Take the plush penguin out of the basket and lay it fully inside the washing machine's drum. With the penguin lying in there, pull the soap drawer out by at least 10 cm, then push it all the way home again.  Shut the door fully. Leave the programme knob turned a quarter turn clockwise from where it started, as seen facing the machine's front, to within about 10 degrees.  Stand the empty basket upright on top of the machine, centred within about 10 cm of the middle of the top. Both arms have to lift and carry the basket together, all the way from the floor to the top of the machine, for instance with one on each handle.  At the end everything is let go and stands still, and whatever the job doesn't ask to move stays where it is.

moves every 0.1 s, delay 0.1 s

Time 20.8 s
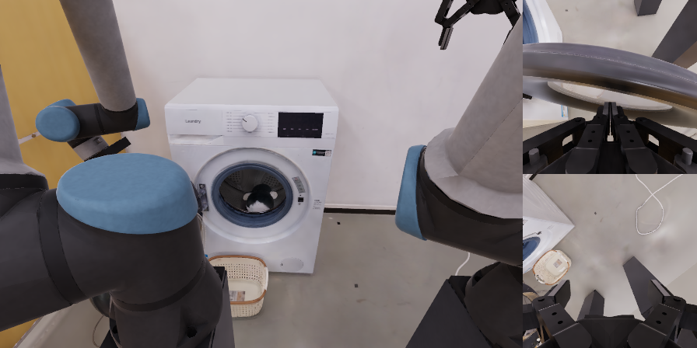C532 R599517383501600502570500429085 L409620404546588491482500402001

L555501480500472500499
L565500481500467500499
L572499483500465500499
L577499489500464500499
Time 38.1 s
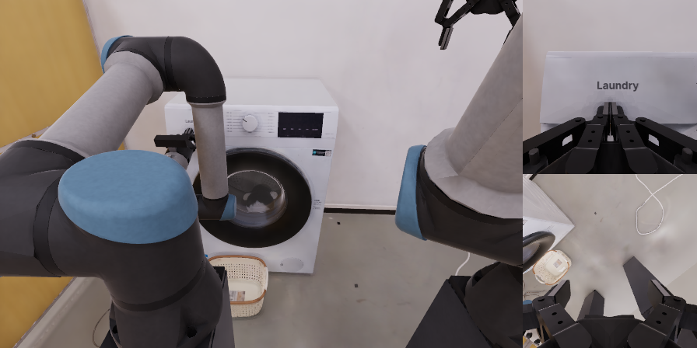C532 R599517383501600502570500429085 L439587460505483598600500495001

L500500500
hold
L500500499
L500500498
L500500497
L500500496
L500500496
L504499492498500498514
L509498488496501496500
L523494477492501489518
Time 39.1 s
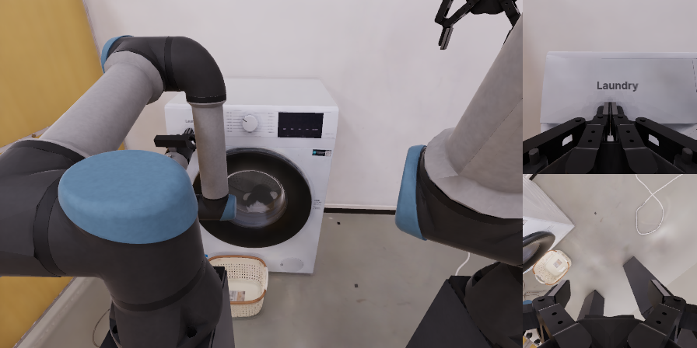C532 R599517383501600502570500429085 L439587460505483598600499495001

L535491468488501483518
L552487466484501476527
L564485468482500471521
L575483476481499467536
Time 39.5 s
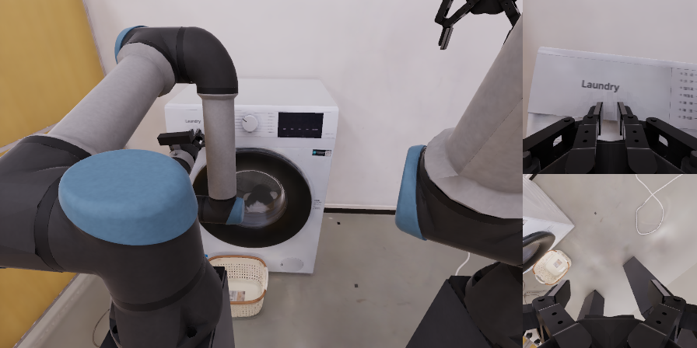C532 R599517383501600502570500429085 L447585454504491600599486495019

L582483483480498465534
L586483488480497464540
L589483491480497463534
L582484493482496466536
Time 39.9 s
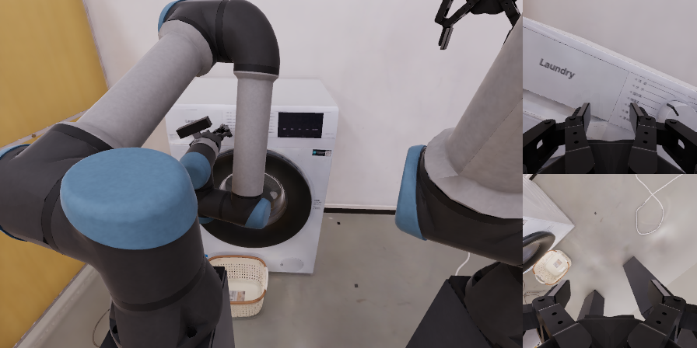C532 R599517383501600502570500429085 L466581450503507600591458500049

L576485494484496469528
L559489494488497476523
L545491495491498482516
L528495496494499488507
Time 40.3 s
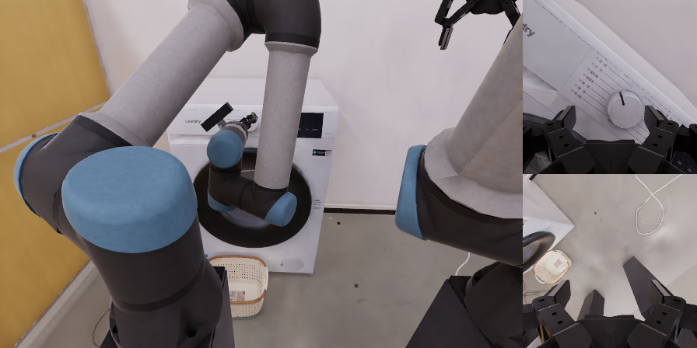C532 R599517383501600502570500429085 L486578448504521598576435511081

L516497497496499493500
L507499498498499496500
L503499498
hold
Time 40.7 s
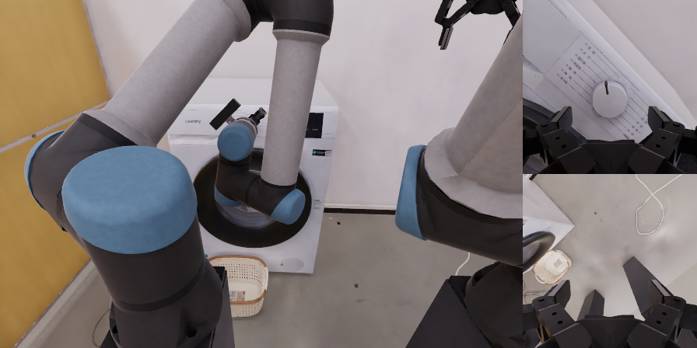C532 R599517383501600502570500429085 L490577448505524597572432513085

L499500498
L499500498
hold
hold
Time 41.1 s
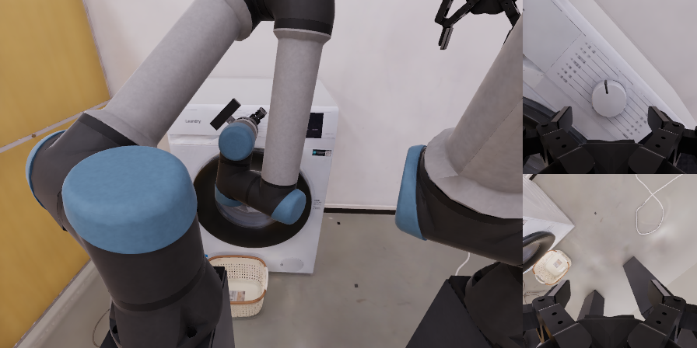C532 R599517383501600502570500429085 L491577448504524597571431514085

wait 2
L500501503
L500502507
L500504515500501500487
L501507523500500501487
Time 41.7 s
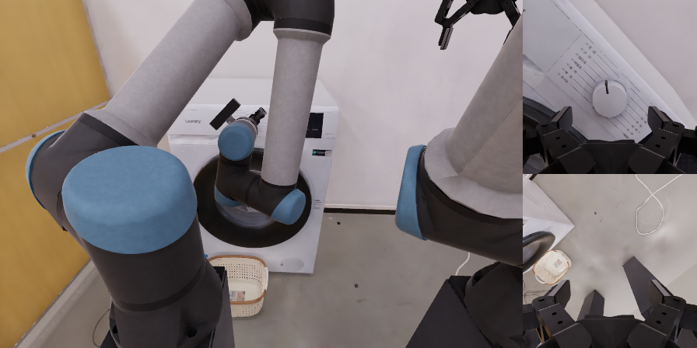C532 R599517383501600502570500429085 L490577448505524597571431514085

L501509527499500501479
L501510530499500501479
L501509526499500500485
L500508521499500500490
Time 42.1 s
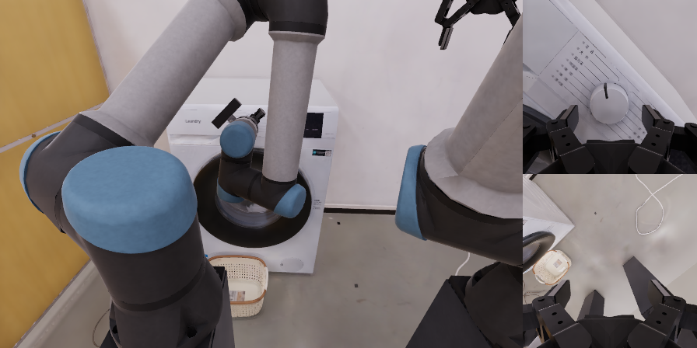C532 R599517383501600502570500429085 L491578454505524597571431514067

L500506514500500500495
L500505509
L500504505
L500503503
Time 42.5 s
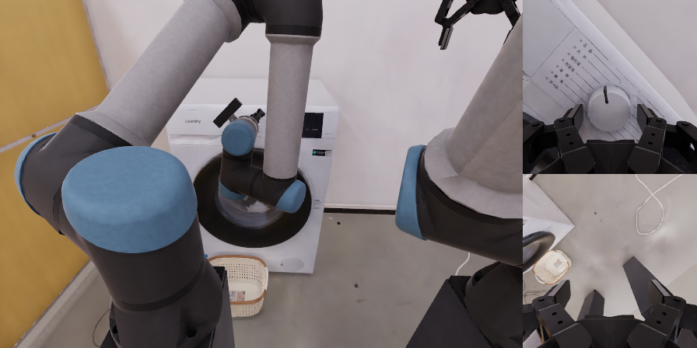C532 R599517383501600502570500429085 L491579457505524597571431514061

L500503502
L499503502
L499502502
L499502501
hold
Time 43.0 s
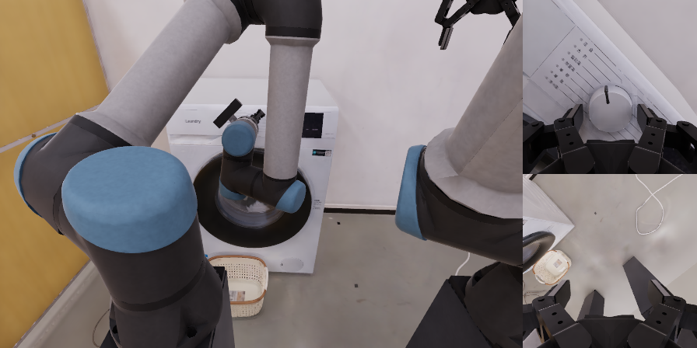C532 R599517383501600502570500429085 L491580458505524597571431514062

hold
L500500500500500500481
L501500500500500500481
L501500501500500500481
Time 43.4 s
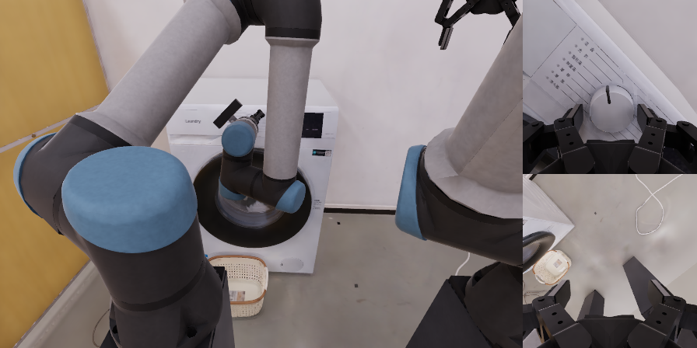C532 R599517383501600502570500429085 L491580458505524597572431514062

hold
L500500501500500500490
L500500500
hold
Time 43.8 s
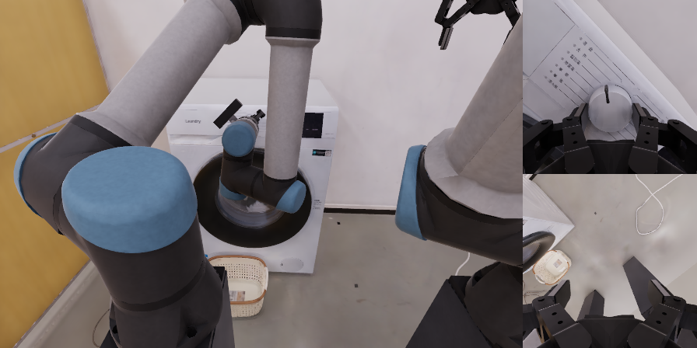C532 R599517383501600502570500429085 L491580458505524597571431514049

L500499499
L500499499500500500514
L500498498
L500498498
L500498498500501504493
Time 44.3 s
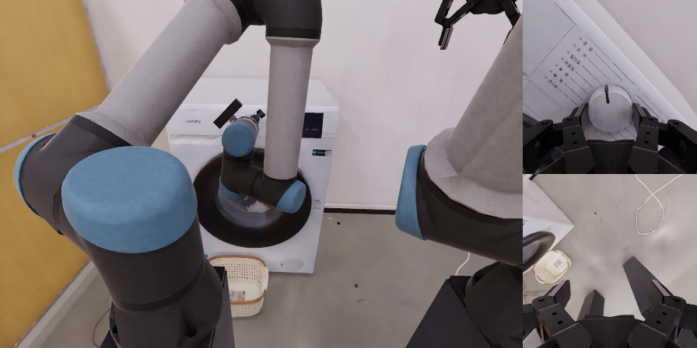C532 R599517383501600502570500429085 L491580458505524597571431514052

L500498498500502508489
L500498498501505520480
L500497499501508531480
L500497499502510542489
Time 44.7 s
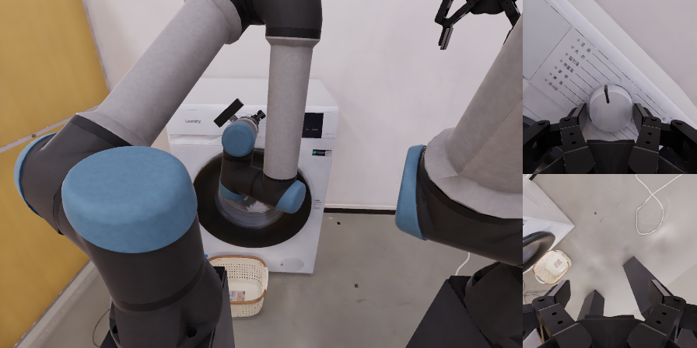C532 R599517383501600502570500429085 L491580458505524597577438512049

L500500500500500500500
L500500500500500500500
L500500501500499494500
L500500501500499495514
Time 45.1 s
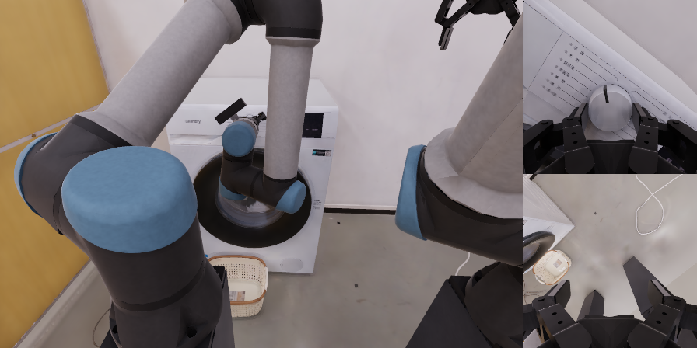C532 R599517383501600502570500429085 L491580458505524597581442511049

L500500501500499497500
hold
hold
L500500500500500499495
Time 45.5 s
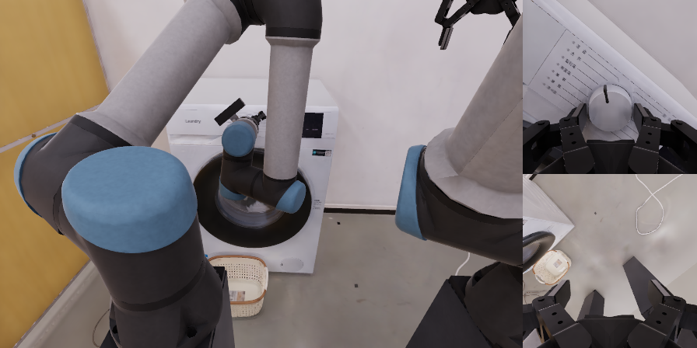C532 R599517383501600502570500429085 L491580458505524597579439511063

L500500500500500500486
L500500500500500500486
L500500500500500500494
hold
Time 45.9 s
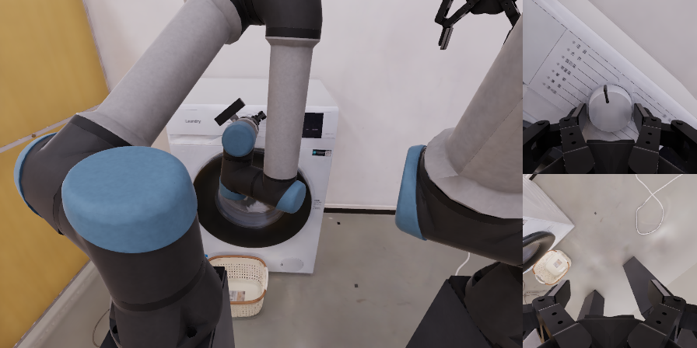C532 R599517383501600502570500429085 L491580458505524597578439511049

L500499498
hold
L500499499500500500496
L500499499500500500493
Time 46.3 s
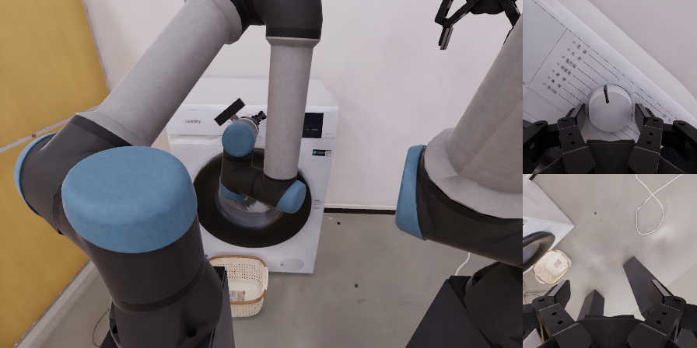C532 R599517383501600502570500429085 L491580458505524597578439511057

L500499499500500500491
L500499499500500500491
L500500500500500500493
hold
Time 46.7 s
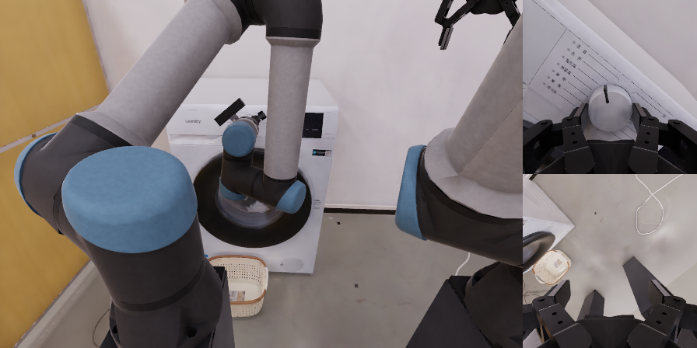C532 R599517383501600502570500429085 L491580458505524597578439511050

L500500500500500500494
L500500500500500500494
hold
hold
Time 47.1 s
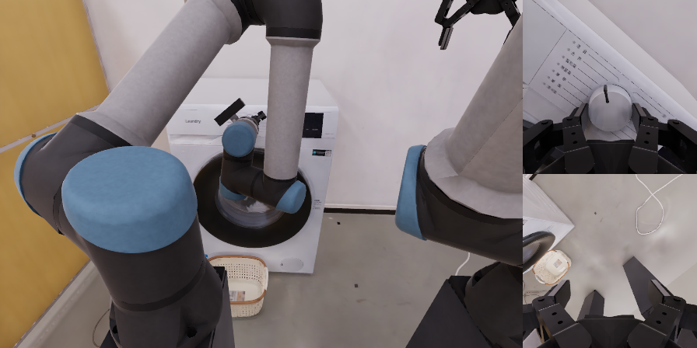C532 R599517383501600502570500429085 L491580458505524597578439511049

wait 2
L500500500500501504490
L500500500500502508490
L500500500501505519490
L500500500501507530490
L500500500501510540490
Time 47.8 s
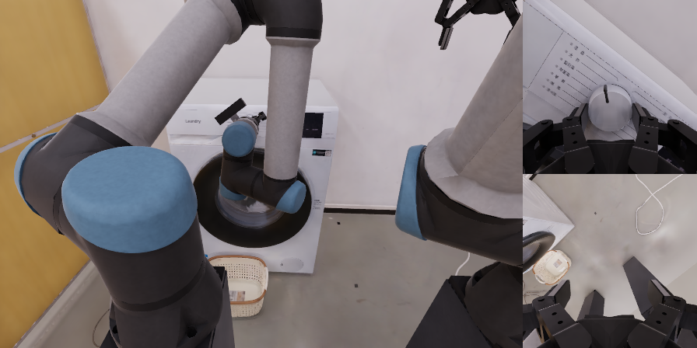C532 R599517383501600502570500429085 L491580458505524597584447509049

L500499500501512548490
L499499500502513552490
L500499500502514555490
L500499500502514556490
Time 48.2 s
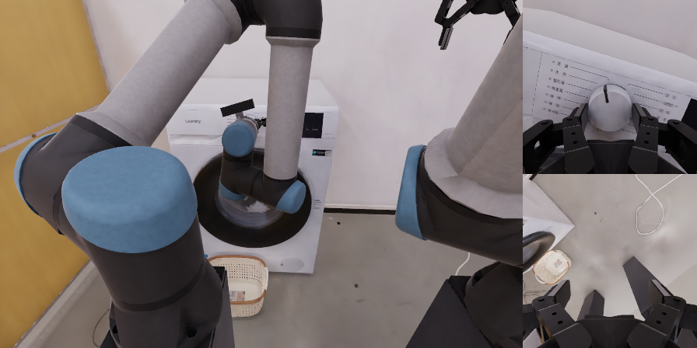C532 R599517383501600502570500429085 L491580458504524597599484500049

L500499500502514557490
L500499500502514557490
L500499500502514557490
L500499500502513552490
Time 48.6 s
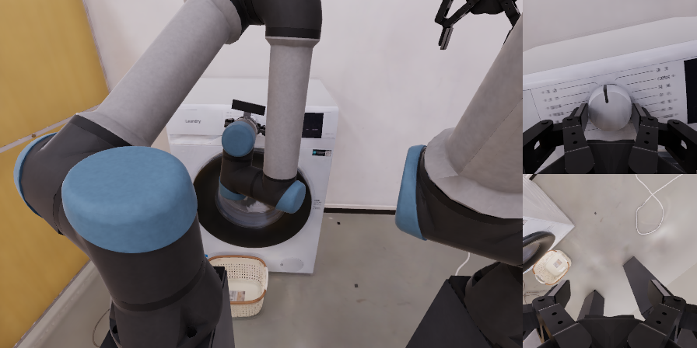C532 R599517383501600502570500429085 L491580458504524597594531488049

L500499499501512548490
L500499499501510537490
L500499499501508529490
L501500499500505518490
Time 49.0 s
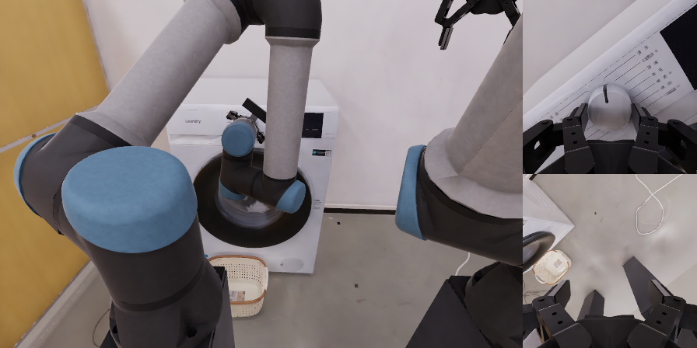C532 R599517383501600502570500429085 L490580458504524597577561482049

L501500499500503511490
L501500499500502506490
L501500499500501503490
hold
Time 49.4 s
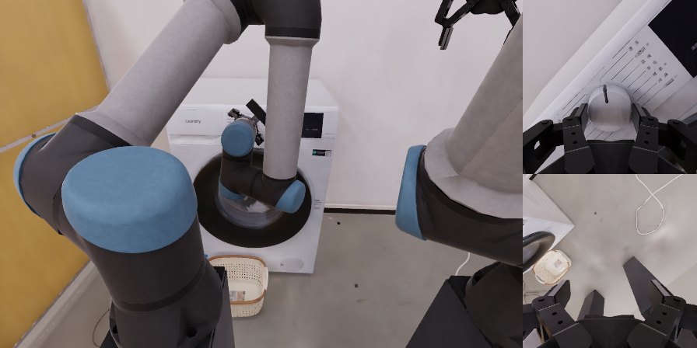C532 R599517383501600502570500429085 L490580458504524597569570480049

hold
hold
R497508501 L501500499500501500519
R494515502501498500500 L501500500500501500519
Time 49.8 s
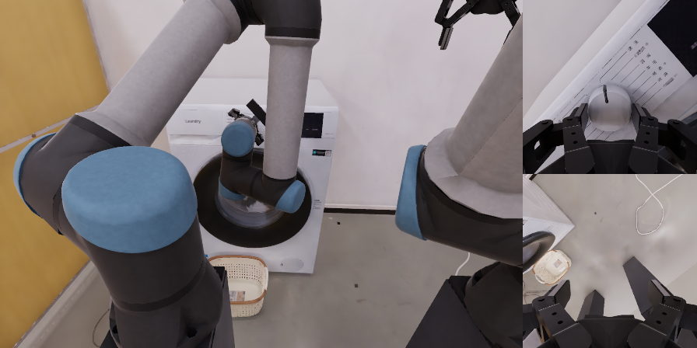C532 R599517383501600502570500429085 L490580458504524597568570480049

R484537505501495499500 L501500500500501500519
R475557507502493499500 L501500500500501500519
R466578510503491499495 L501499495500500500514
R460593511504489499495 L500497489
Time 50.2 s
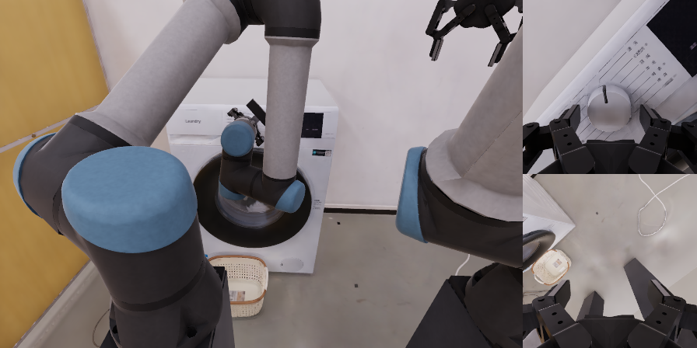C532 R595527385502600503573501432085 L491580458505524597568570480068

R456603512504488498493 L498496473499499500500
R453608512504487498490 L496495459498499499500
R452610511504487498495 L487512444490494493500
R451611511504487498500 L479529434483490488500
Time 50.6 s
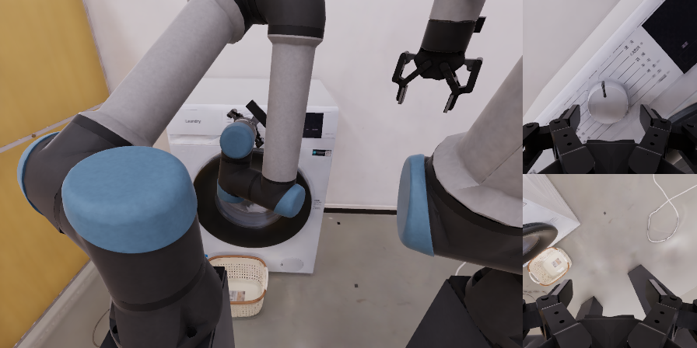C532 R586548388503600507579502439079 L490580453504525597569570479068

R451611510504487498500 L469552433478486484500
R451611510504487498500 L462569435475484482500
R451611510504487498500 L455584444475483482500
R451612509504487498500 L451593452476484483500
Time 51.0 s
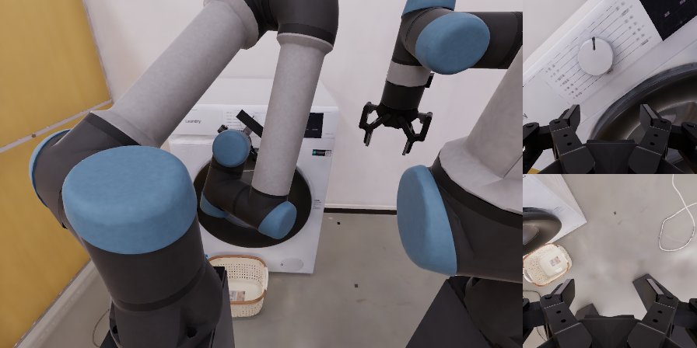C532 R573578393504599511586502449076 L482593436498543590580555476068

R451612509504486498494 L449600460478485485500
R451612509504486498494 L447604466479486486500
R451612509504486498492 L446606469480487486500
R451612509504487498490 L446608471481488486500
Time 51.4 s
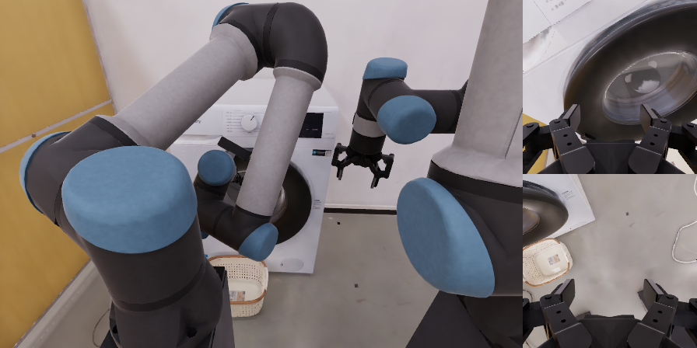C532 R561605396504599515591502459071 L470617427494559580589540477068

R452612510504487498495 L446608472482488486495
R452612511504487499500 L446609473482488487495
R452612512504487499500 L446609473482488487494
R452612513504487499500 L446609474482488487490
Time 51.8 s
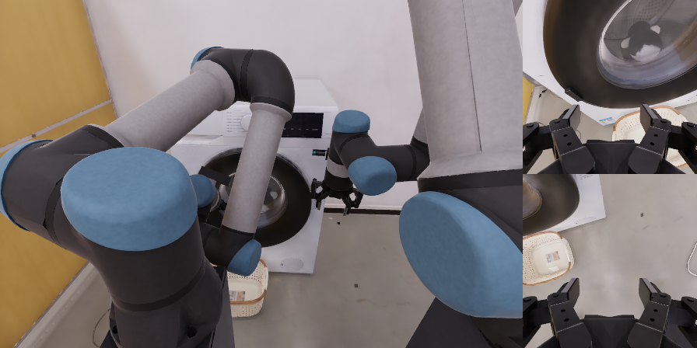C532 R550631399503598518595502470066 L457643421494572569595527481065

R451612515504488498500 L446609474482488487500
R451612516504488498500 L447609474482488487500
R451611518504489498495 L450610478483489487500
R451611520504490499495 L452611483484490488500
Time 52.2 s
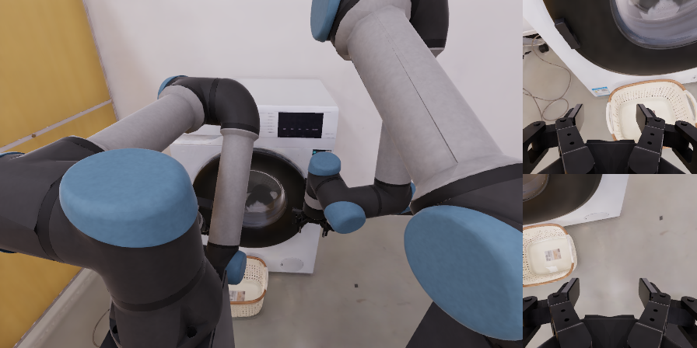C532 R540655403503598521598502478066 L445666416495581558598515487059

R451610522504490499494 L459612493486491490500
R451610524503491499490 L464613502488492491500
R450609527503492499500 L473611514491494493500
R450608528502492499500 L480610523493496495500
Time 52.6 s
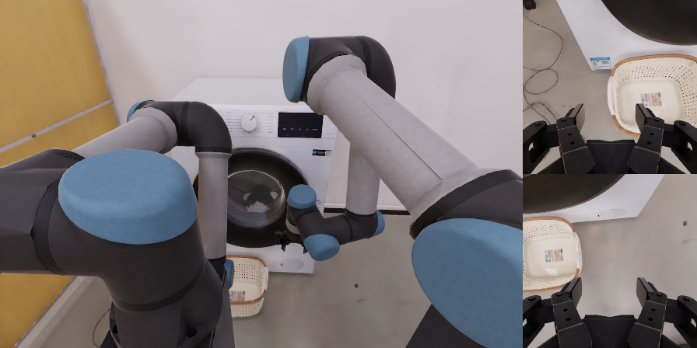C532 R528681409502597524599501487061 L435693413498588548600505493058

R450607530502493499500 L487599529496498497500
R451606532502494499500 L492589531498499498500
R455597530502495499500 L495569527
R459588529501496499500 L497552522
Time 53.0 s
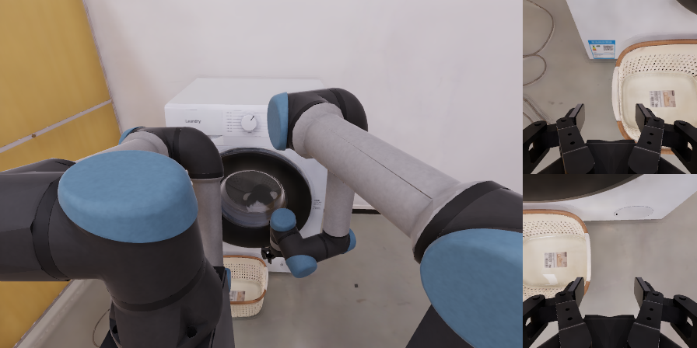C532 R515710418501596527600501493056 L431720421500590544600502495058

R468569522501497499500 L499533514
R475553517 L499520508
R484535510 L500511504
R491521505 L500505502
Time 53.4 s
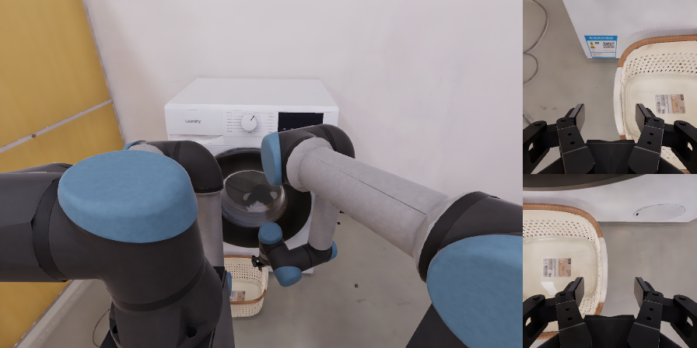C532 R508724423501596528600500495056 L431727424501590544600501496058

R495512501 L500503501
R498507499
R499504498
R500503498
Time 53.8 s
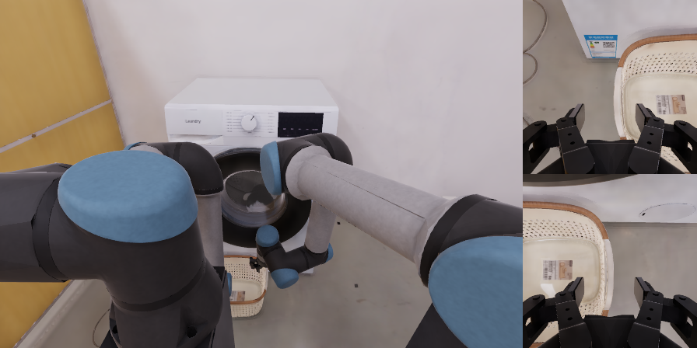C532 R506728425501596528600500496056 L431728424501590544600501496058

R500502498
hold
hold
hold
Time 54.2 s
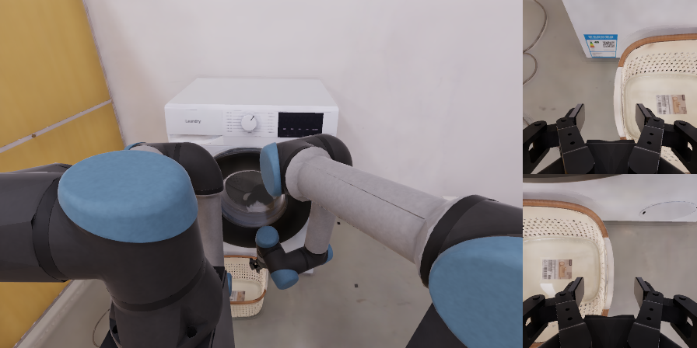C532 R506728424501596528600500496056 L431728424501590544600501496058

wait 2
R500503501 L501502501
R500506501 L503506502
R500515502 L506514506499500499495
R501522503 L508522510499500499495
R501528504500501500486 L508527513500500499485
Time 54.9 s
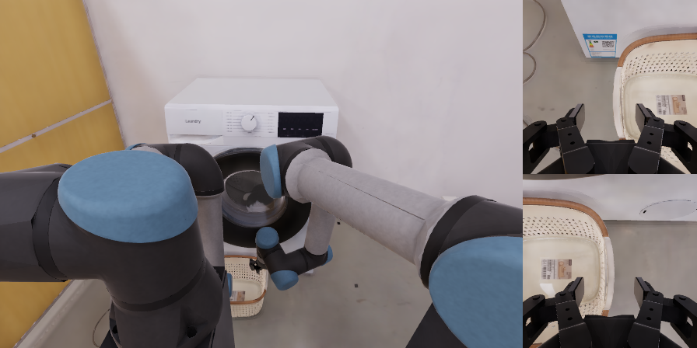C532 R506731424501596528600500496056 L432730425501590543600501496058

R501531506500501500486 L507531515500500499485
R502529507500501500479 L505529514500500499480
R502527508500501500479 L503527513500500499482
R502521507500500500487 L502521510500500500486
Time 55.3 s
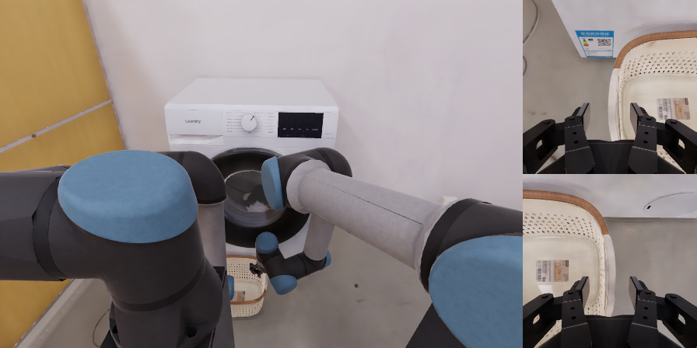C532 R506737425501596528600500495043 L433736428501590543600500496045

R502516506500500500490 L501516508500500500490
R502510504500500500488 L501511505500500500487
R502506503500500500489 L501507503500500500489
R502503502500500500491 L501504502500500500491
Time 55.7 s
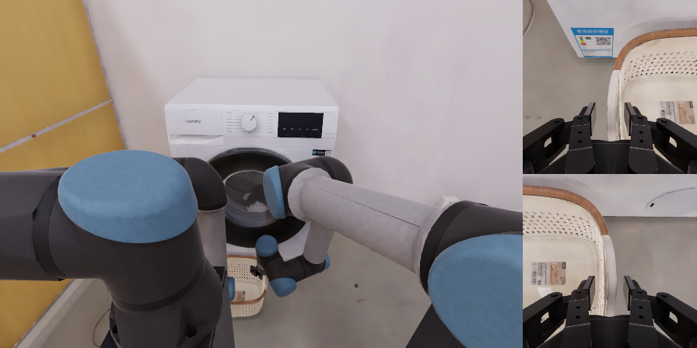C532 R506741426501596528600500495032 L434741430502590543600500496032

R501501502500500500492 L501502501500500500492
R501500502
hold
hold
